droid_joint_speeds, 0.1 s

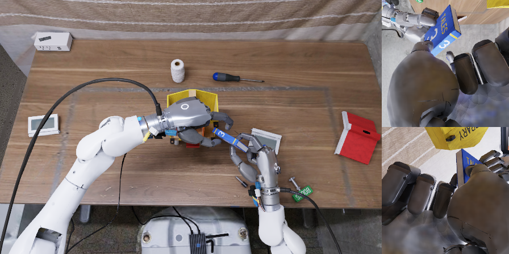R joints -84 -14 -5 -102 -37 36 -35, 433 -103 241, 58 81 6, -76 56 -34, 14, tips -33 -153 229, -29 -173 229, -14 -149 134, 6 -152 126, 27 -156 120. L joints 37 39 26 -110 15 -29 -29, 435 -64 295, -18 -70 -70, 77 -54 35, 32, tips -42 146 232, -42 185 232, -9 137 133, 10 139 129, 36 142 125. Camera 108 25 1037, 43 -1 -90, -1 -100 0

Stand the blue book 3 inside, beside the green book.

[0.00, 0.00, 0.00, 0.00, 0.00, 0.00, 0.00, 1.00, 0.000, 0.000, 0.000, 0.000, 0.000, 0.000, 0.000, 0.000, 0.000, 0.000, 0.000, 0.000, 0.000, 0.000, 0.000, 0.02, -0.04, 0.04, 0.00, 0.08, 0.01, 0.05, 0.63, 0.000, 0.000, 0.000, 0.000, 0.000, 0.000, 0.000, 0.000, 0.000, 0.000, 0.000, 0.000, 0.000, 0.000, 0.000]
